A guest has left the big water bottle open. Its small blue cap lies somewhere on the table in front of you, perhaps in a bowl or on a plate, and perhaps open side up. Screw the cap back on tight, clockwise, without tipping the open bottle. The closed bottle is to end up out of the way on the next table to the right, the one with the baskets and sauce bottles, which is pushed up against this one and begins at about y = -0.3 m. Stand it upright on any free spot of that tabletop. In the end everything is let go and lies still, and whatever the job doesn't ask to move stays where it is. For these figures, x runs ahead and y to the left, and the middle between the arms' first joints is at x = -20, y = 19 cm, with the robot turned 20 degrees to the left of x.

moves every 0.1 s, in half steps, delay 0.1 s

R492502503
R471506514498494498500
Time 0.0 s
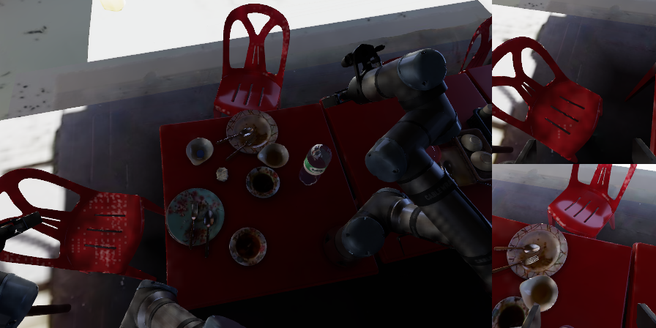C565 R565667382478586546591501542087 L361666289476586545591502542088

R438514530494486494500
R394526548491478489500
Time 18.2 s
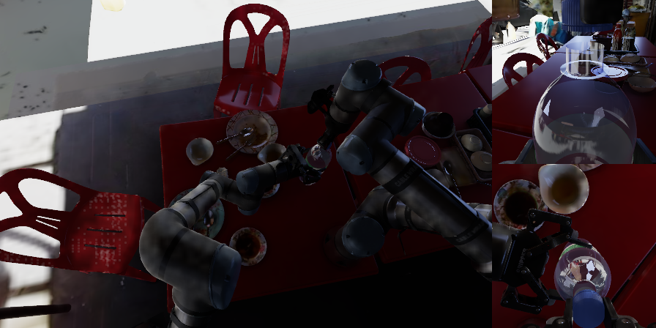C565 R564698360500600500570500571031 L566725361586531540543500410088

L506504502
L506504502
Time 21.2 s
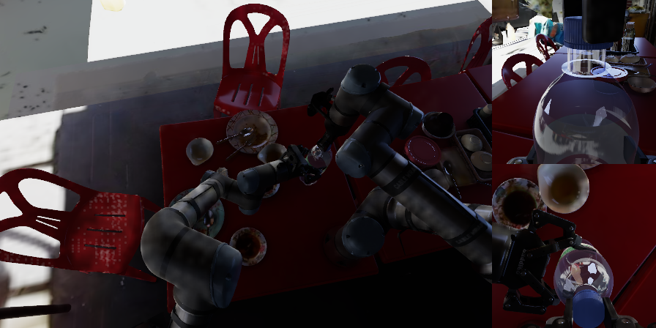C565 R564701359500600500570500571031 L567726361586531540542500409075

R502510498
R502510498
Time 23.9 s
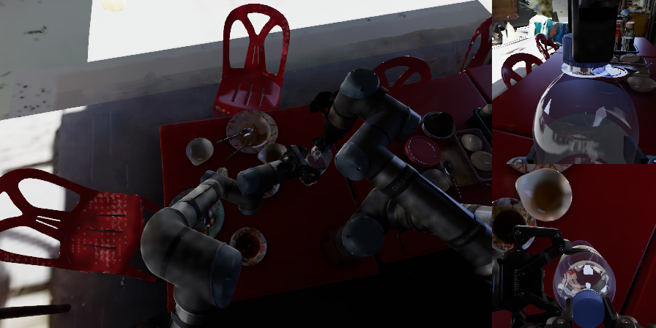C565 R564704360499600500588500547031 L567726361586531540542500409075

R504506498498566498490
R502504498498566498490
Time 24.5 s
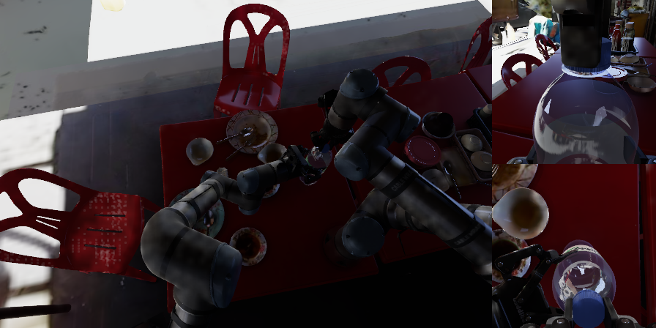C565 R564704359500600500600500507031 L567726361586531540542500409075

R502508500500566500490
R502508500500568500490
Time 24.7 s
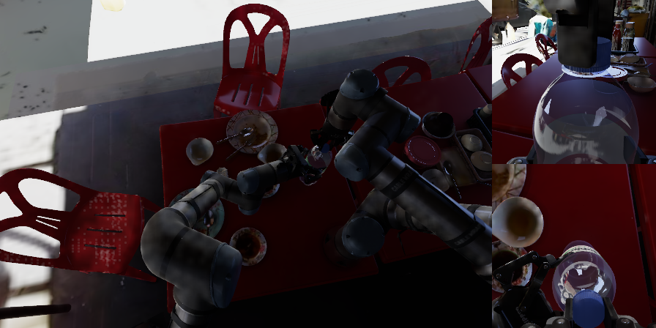C565 R564704359499600500600501493031 L567726361586531540542500409075

R504508498498568498490
R504508498498568498490
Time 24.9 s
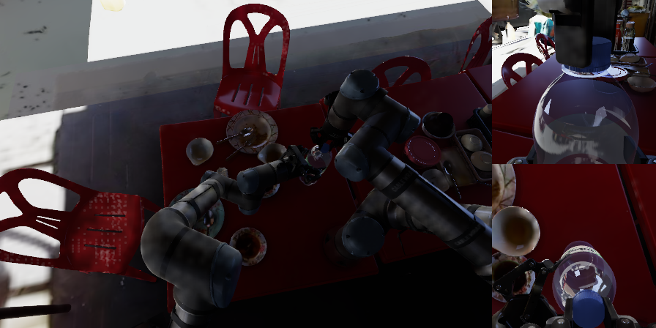C565 R564704360499600501598501481031 L567726361586531540542500409075

R504508498498574498490
R504508498498590498490
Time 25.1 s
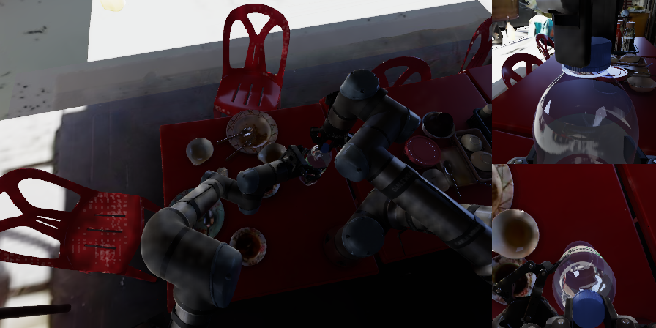C565 R564704360499600501597501476031 L567726361586531540542500409075

R504510498498592498490
R504510498498582498490
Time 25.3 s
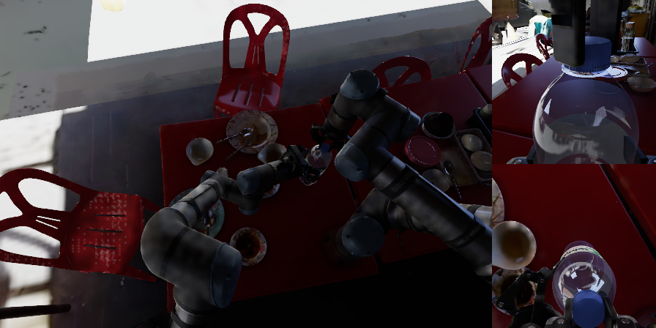C565 R564704360499600501592501460031 L567726361586531540542500409075

R504510498498586498490
R504510498498588498490
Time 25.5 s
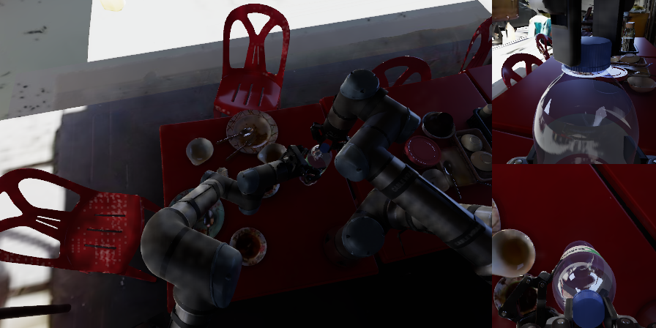C565 R564704360499600501585501448031 L567726361586531540542500409075

R504510498498582498490
R504508498498574498490
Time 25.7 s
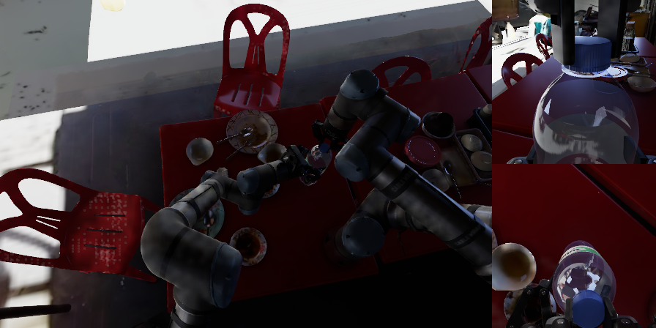C565 R564704360499600501575501434031 L567726361586531540542500409075

R504508498498582498490
R504508498498584498490
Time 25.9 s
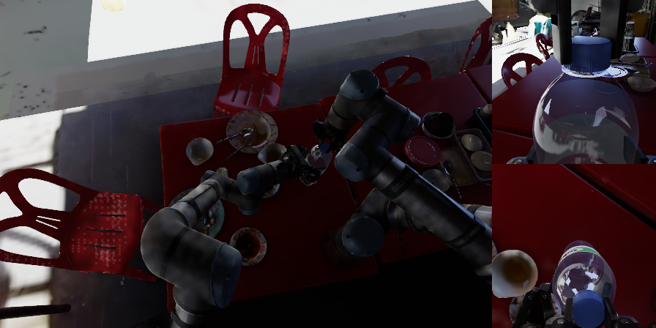C565 R564704360499600501568501427031 L567726361586531540542500409075

R504510498498590498490
R504510498498608498490
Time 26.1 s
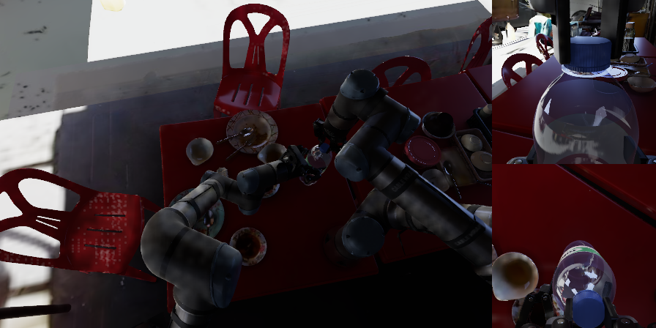C565 R564704360499600501565501424031 L567726361586531540542500409075

R504512498498608498490
R500500500500500500490
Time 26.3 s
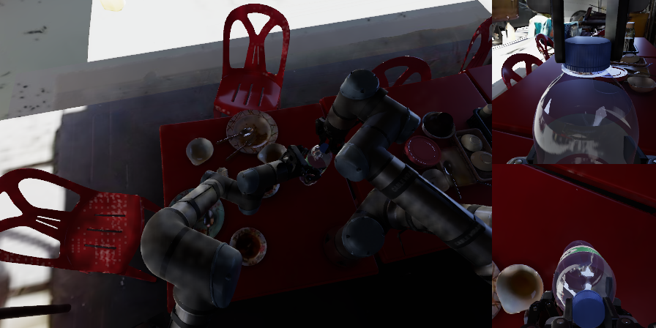C565 R564704360499600501546501411031 L567726361586531540542500409075

R500500500500500500490
R500496500500482500490
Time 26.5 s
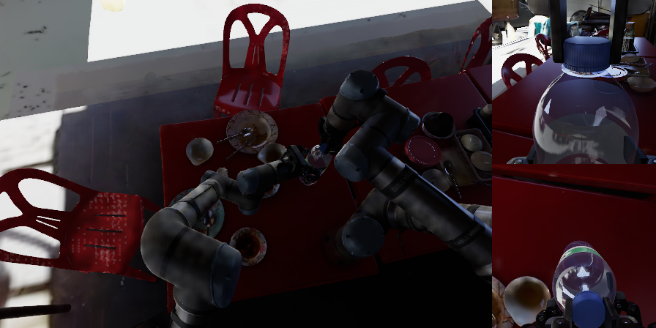C565 R564705360499600501533501406031 L567726361586531540542500409075

R498496500500484500490
R498494500500492500490
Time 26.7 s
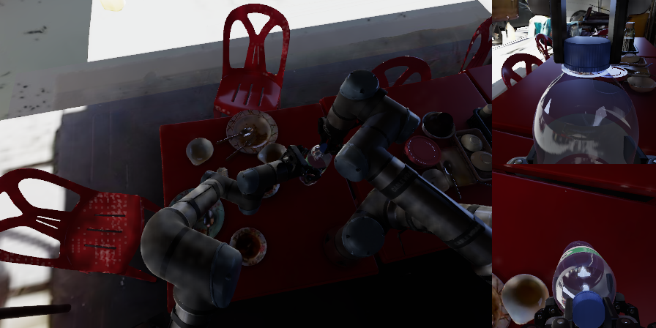C565 R564704360499600500538501407031 L567726361586531540542500409075

R498494500
R498496500
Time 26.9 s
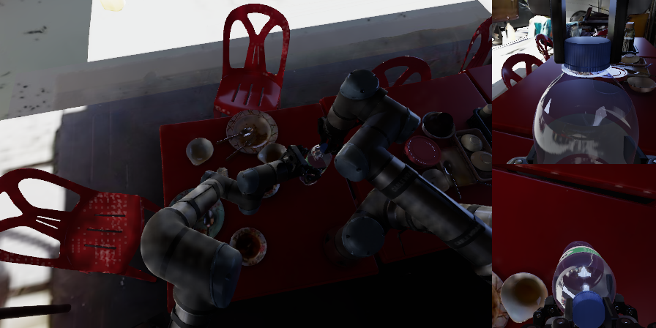C565 R564704360499600500540501408031 L567726361586531540542500409075

R498496502
R498496502500510500490
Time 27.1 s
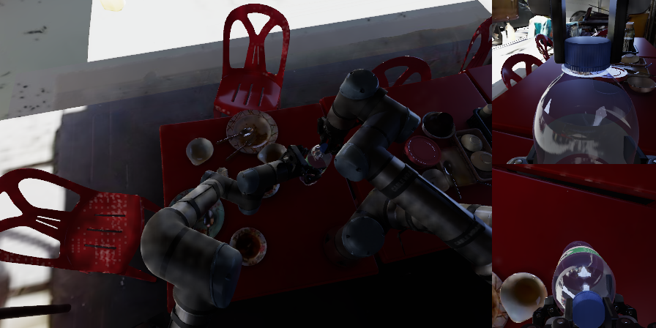C565 R564704360500600500540500408031 L567726361586531540542500409075

R498496502500522500490
R498496502500534500490
R498496502500542500490
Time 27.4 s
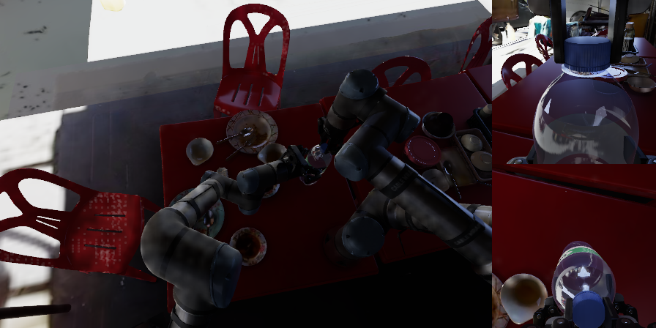C565 R564704360500600500537500407031 L567726361586531540542500409075

R498496502500534500490
R498496500500526500490
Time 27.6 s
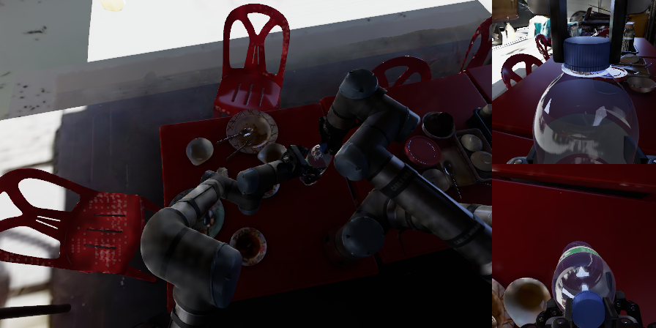C565 R564704360500600500529500404031 L567726361586531540542500409075

R498496500502514500490
R498498500502508500490
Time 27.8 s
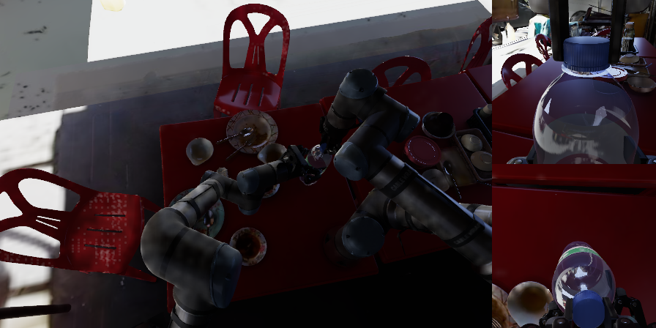C565 R564704360500600500523500403030 L567726361586531540542500409075

R500498502
hold
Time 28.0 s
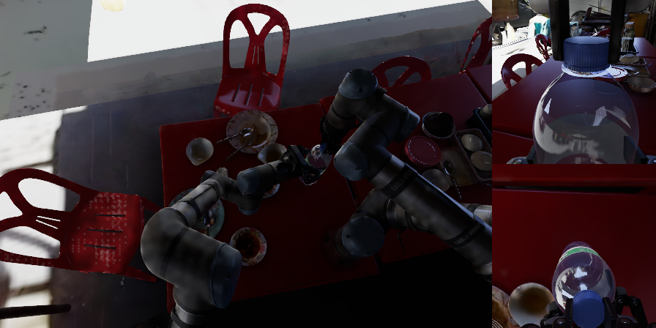C565 R564704360500600500521500402030 L567726361586531540542500409075

hold
hold
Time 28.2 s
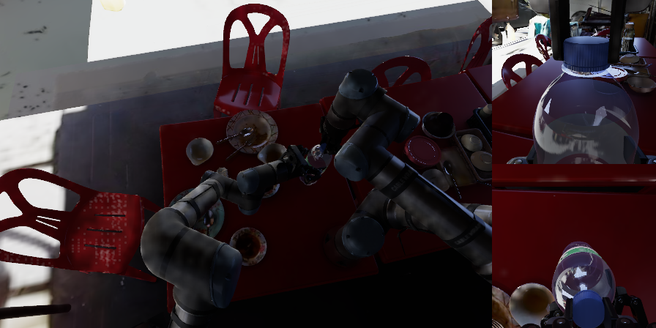C565 R564704360500600500520500402030 L567726361586531540542500409075

L498502502500498500514
L498502502500498500513
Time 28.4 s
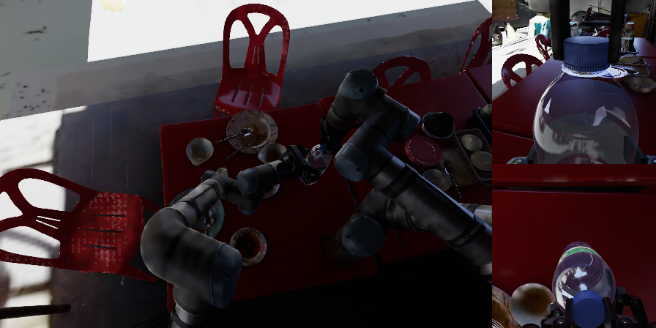C565 R564704360500600500520500402030 L567726361586531540542500409075

L498502500500498500513
L498502500500500500513
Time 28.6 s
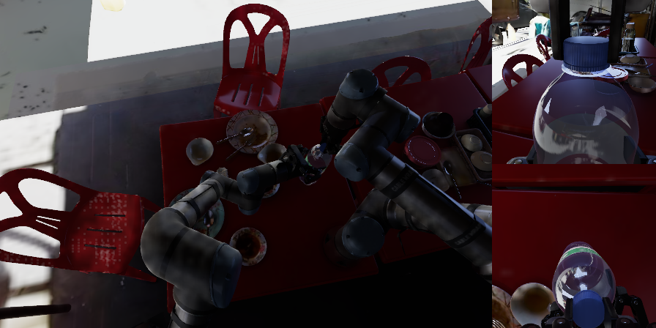C565 R564704360500600501520501402030 L567726361586531541543500410076

R500494498 L496498498500500500510
R500488498 L492492495
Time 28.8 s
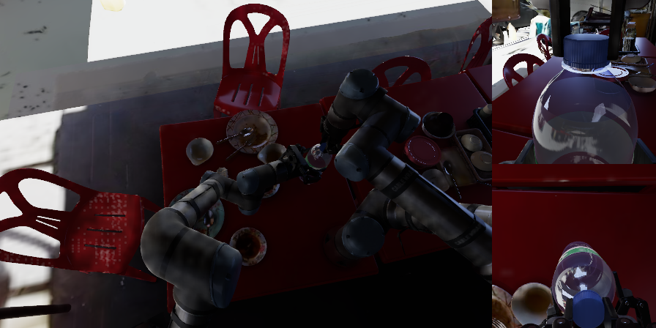C565 R564704360500600501520501402030 L567726361586531541543500410088

R500470498 L483480491
R500454498 L475468488
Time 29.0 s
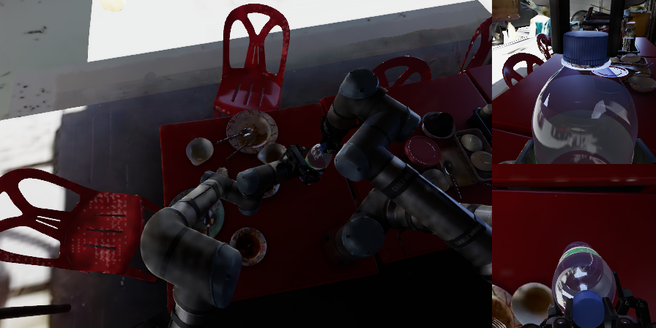C565 R564703360500600501520501402030 L566726361586531541543500410088

R504438502498502500490 L465456483
R509426509498506500490 L457448479
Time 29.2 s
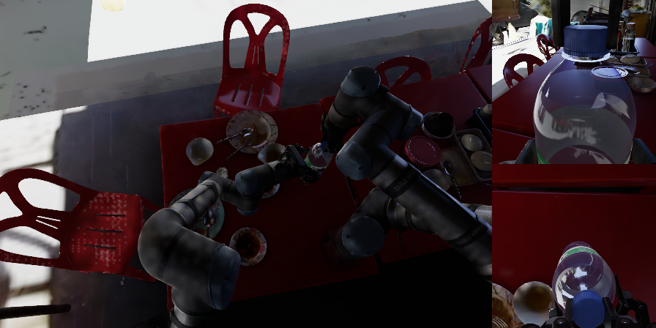C565 R564701360500600501520501402030 L565725360586531541543500410088

R523422520498512500490 L450442476
R534420529498518500490 L446436474
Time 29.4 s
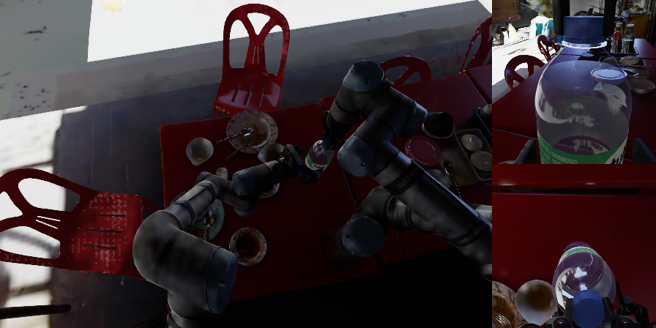C565 R564696360500600501519501402030 L562722359586531541543500410088

R545422541498526500490 L440432472
R555424548500530500490 L436428469
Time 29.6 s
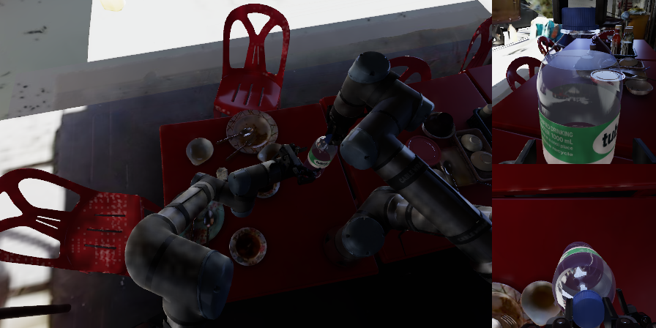C565 R566691362500600501516501401030 L559718358586531541543500410088

R556430550500532500490 L438430469
R556436550500530500490 L442432472
